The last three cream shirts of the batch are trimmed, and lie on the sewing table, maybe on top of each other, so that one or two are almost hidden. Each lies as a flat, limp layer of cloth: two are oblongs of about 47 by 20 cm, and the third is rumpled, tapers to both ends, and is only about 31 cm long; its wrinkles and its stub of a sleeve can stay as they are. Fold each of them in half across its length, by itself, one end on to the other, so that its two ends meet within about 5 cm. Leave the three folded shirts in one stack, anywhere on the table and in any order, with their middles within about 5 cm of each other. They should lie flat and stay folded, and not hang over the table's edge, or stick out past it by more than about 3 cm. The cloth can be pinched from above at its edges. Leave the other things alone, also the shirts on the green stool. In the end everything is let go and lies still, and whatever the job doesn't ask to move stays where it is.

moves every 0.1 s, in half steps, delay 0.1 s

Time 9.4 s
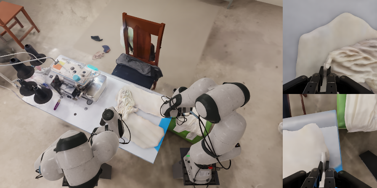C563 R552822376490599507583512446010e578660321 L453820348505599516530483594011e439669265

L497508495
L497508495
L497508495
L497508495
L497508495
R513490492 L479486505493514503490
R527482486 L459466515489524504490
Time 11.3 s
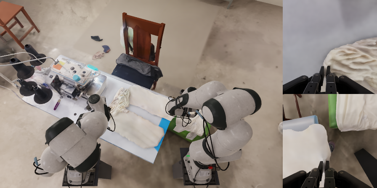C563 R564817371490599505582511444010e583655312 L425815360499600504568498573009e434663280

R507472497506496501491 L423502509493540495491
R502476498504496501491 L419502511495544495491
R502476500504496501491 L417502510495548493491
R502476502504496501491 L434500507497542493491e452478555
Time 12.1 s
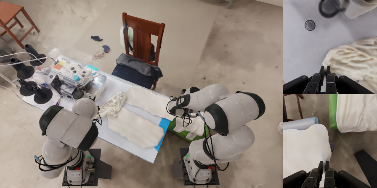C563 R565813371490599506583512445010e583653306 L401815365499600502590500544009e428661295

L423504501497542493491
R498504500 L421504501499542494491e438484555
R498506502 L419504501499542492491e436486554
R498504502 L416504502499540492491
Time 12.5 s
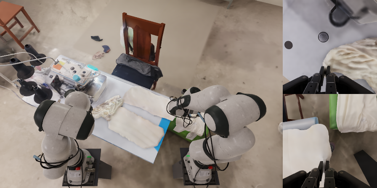C563 R565812370490599507583512446009e583653304 L388816366499600501596501528009e423660303

R498504502 L416504506499540492491
R498504502 L415504510499538492491
R497504504 L415504512502536490491
R497504504 L423504511502534490491
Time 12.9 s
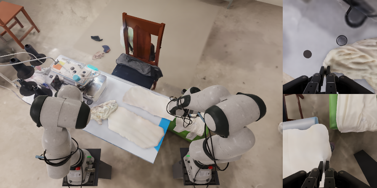C563 R565812370490599507583512446009e583653304 L373817365500600499599500513009e418660311

R497504504 L432506509502530490491e456504545
R497504504 L444506509501526492491e467508539
R497504504 L456508507499524492491
R497502504 L466508507499520492491
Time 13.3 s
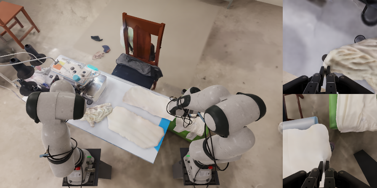C563 R565813370490599506583512446009e583653305 L361818366502600500600498501009e412661317

R499502506 L473508506499516494491
R499500506 L477508504499512494491
R499500506 L481506505499512494491
R499500504 L483506505499510494491
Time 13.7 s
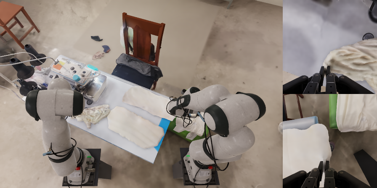C563 R565813370489599506583512446009e583653305 L356819366502600500600498496009e410662321

L483504505499510494491
L483504505501510494491
L485504506501508494491
L491502507501508494491e504510515
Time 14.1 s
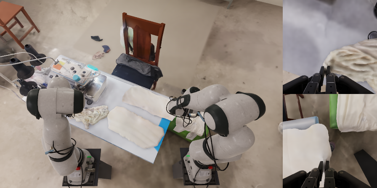C563 R565813370489599506583512446009e583653306 L353820365503600499600497494009e409663323

L497500508501506494491
L499500508501506496491
L501498508501506496491
L501498508501506496491
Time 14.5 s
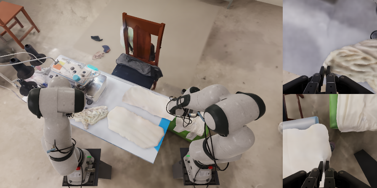C563 R565813370489599506583512446009e583653306 L352820365503600499600497494009e410664324

L503498507501506494491
L503498507501506496491
L499498504
hold
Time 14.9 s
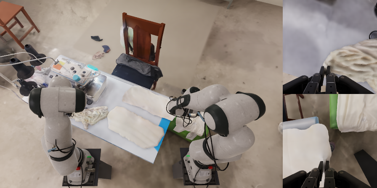C563 R565813371489599506583512446009e583653306 L353820366504600499600496491009e410664325

hold
hold
hold
hold
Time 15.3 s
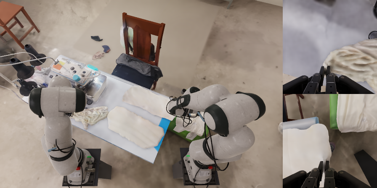C563 R565813371489599506583512446009e583653306 L353820367505600499599495491009e410664325

hold
L494500499500504500491
L488500500500510500491
L486502500500512500491
L486502500500526502491
L490502500500536502491
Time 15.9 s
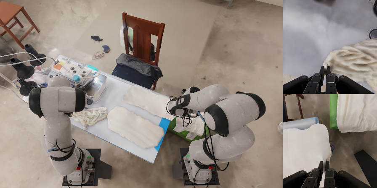C563 R565813371489599506583512446009e583653306 L351820367505600500599495486009e410664325

L494504501499538504491
L498504500497536504491
L498504500497524504491
L496502499497516504491
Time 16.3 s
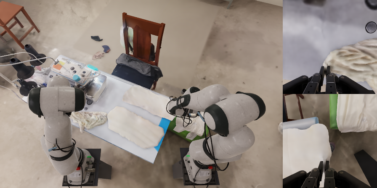C563 R565813371489599506583512446009e583653306 L351820367505600500595495471009e409664326

L496502499497508504491
L494502497497506504491
L496502497497504504491
L496502497497504504491
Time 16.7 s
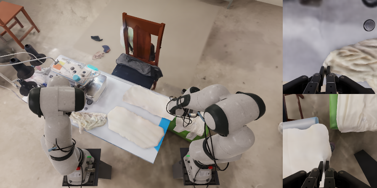C563 R565813371489599506583512446009e583653306 L351820367505600499594495467009e409664326

L496500499
L496500501
hold
hold
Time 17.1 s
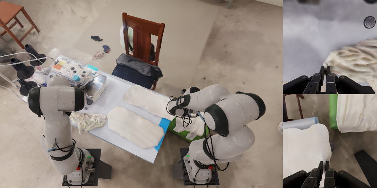C563 R565813371489599506583512446009e583653306 L350820366504600498593496465009e409665326

hold
hold
hold
hold
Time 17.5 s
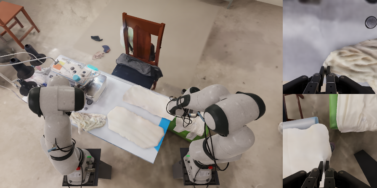C563 R565813370489599506583512446009e583653306 L350820366503600498594496465009e409665326

hold
L504498501
L504498501
hold
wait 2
